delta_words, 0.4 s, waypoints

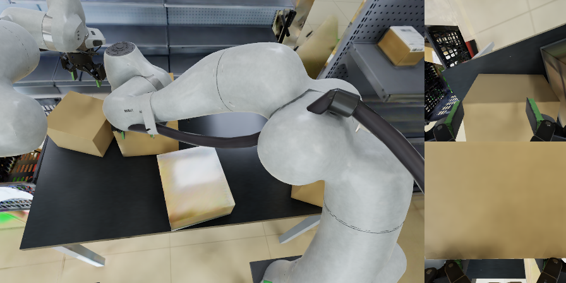R -187 705 479, -3 100 -2, 99 3 15, 88. L -414 694 709, -11 99 2, 97 11 -20, 88. Camera 862, 8 83 55, 99 -10 0

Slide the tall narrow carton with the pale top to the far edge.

R left 2 down 5 away 15 tipaway 1 cw 1 tipright 2 L right 0 tipaway 0
